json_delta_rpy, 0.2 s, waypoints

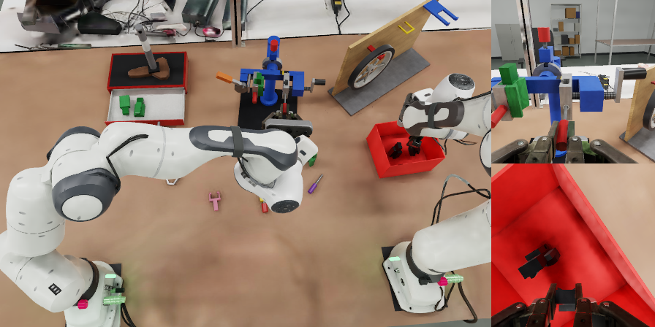R 420 -601 78, 0 0 -100, 88 -47 0, 25. L 435 -122 313, 96 -13 -26, -14 -99 0, 14. Camera -164 24 1267, 41 -2 -91, -6 -100 -1

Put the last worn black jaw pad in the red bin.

{"right": {"position": {"x": -0.7, "y": -0.1, "z": -0.1}, "rotation": {"roll": -0.1, "pitch": 0.3, "yaw": 0.0}, "grip": 0.44}, "left": {"position": {"x": 0.2, "y": -0.2, "z": 0.1}, "grip": 0.00}}
